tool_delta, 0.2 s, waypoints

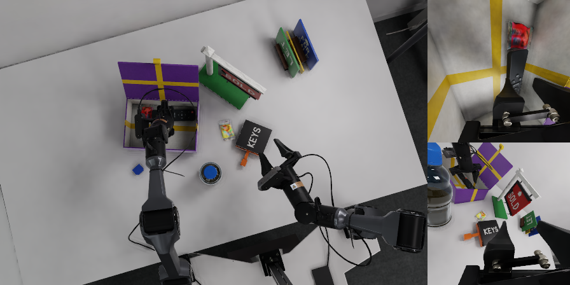R 157 1274 111, -42 39 82, 61 -55 57, 61. L -162 1424 236, 7 91 42, 5 -42 91, 48. Camera 1470, -1 99 10, 100 1 0

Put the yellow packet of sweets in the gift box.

R500500500499499501501 L500505468500499500499
